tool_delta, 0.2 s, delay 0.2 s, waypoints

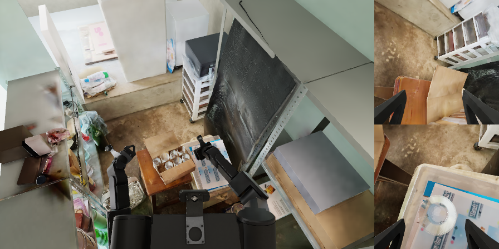R 97 1277 654, -35 77 54, 83 0 55, 69. L -298 1145 580, 20 48 86, 66 -71 24, 66. Camera 1289, 1 84 55, 100 -2 0

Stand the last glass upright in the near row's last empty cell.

R497502513500500499501 L501500500500500500501
